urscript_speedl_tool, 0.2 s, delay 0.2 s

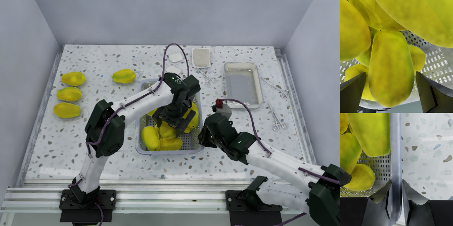R 129 865 380, -26 71 65, 94 33 1, 14. L 3 859 408, 3 100 3, 85 -1 -53, 78. Camera 962, 0 87 49, 100 0 0

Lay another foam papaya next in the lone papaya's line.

speedl(in_tool([0.000, 0.000, 0.000, 0.00, 0.00, 0.00]), a=5) # right
rq_move(255) # right
speedl(in_tool([-0.004, 0.001, 0.031, -0.02, -0.01, -0.01]), a=5) # left
rq_move(23) # left
